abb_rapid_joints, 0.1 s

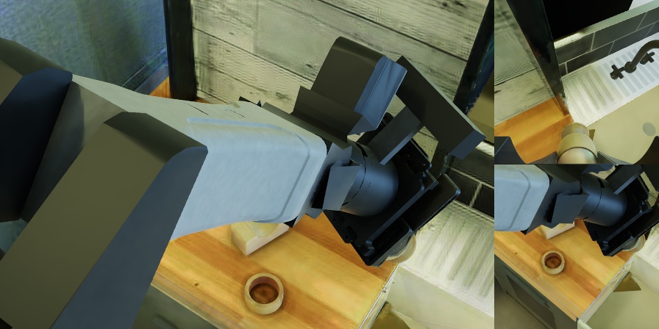R joints -1 93 49 -5 20 21, 375 -48 90, 61 -34 -72, -49 -87 1, 44. Camera 16 -131 633, 51 34 -79, 56 -83 0
MoveAbsJ [-0.9,93.3,48.6,-4.6,19.5,20.8], vmax, fine, tool0;
g_MoveTo 44.5;

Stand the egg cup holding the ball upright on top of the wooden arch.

MoveAbsJ [12.2,90.7,52.1,-16.1,28.4,33.3], vmax, fine, tool0;
g_MoveTo 36.4;
